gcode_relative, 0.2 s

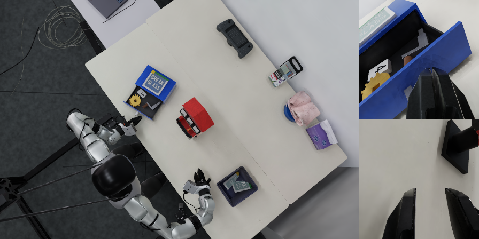R 275 -178 93, 29 77 -58, 73 22 65, 24. L 209 196 50, 96 1 -26, -13 -87 -48, 0. Camera 229 -99 1504, 9 12 -99, 80 -60 0

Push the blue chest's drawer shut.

T1 G91 G1 X0.0 Y0.0 Z0.0 A0.0 B0.0 C0.0 S24.5
T2 G91 G1 X0.1 Y0.1 Z0.1 A-0.1 B0.1 C-0.1 S0.0
